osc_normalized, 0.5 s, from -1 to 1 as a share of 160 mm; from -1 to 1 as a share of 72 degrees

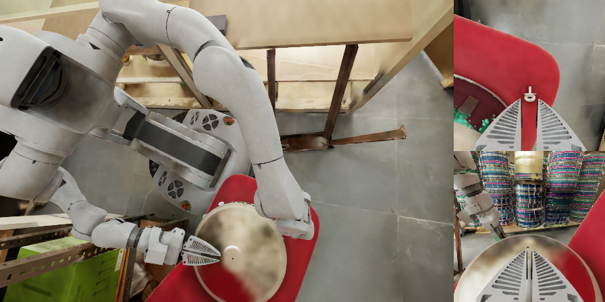R 419 -253 620, 91 20 -36, 21 -98 0, 7. L 627 -75 484, 24 -21 -95, 93 33 16, 29. Camera 491 5 1253, -30 10 -95, 87 45 -22

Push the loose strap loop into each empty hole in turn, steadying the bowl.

[-0.011, -0.003, -0.047, 0.000, 0.000, 0.000, 0.86, 0.023, -0.015, -0.085, 0.000, 0.000, 0.000, 0.50]
